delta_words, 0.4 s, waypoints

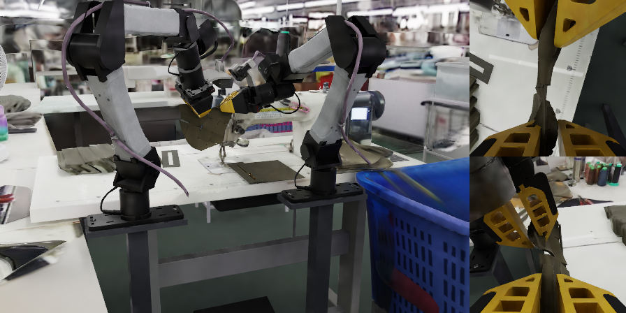R -27 203 1225, -93 24 -29, -28 8 96, 9. L -88 210 1191, 15 90 42, 54 28 -79, 9. Camera 418, 0 27 96, 100 0 0

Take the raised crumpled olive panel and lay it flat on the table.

R ccw 1 open 38 L right 1 up 1 away 1 tipaway 0 close 9
